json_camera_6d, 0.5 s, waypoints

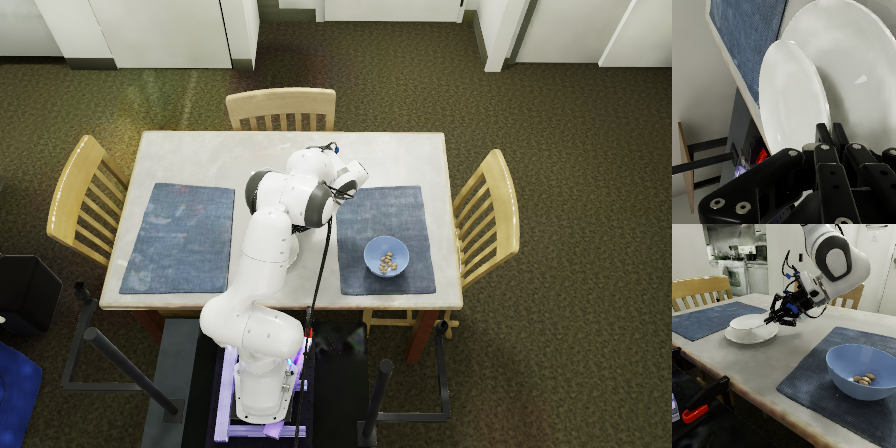R -167 36 1755, -74 64 20, 44 23 87, 5. Camera 1563, 1 -54 -84
{"arm": {"position": [-0.167, 0.036, 1.755], "rotation": [-0.508, -0.735, 0.450, 0.437, 0.230, 0.869], "gripper": 0.005}}

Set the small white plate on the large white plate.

{"arm": {"position": [-0.170, 0.051, 1.785], "rotation": [-0.507, -0.735, 0.451, 0.440, 0.230, 0.868], "gripper": 0.000}}
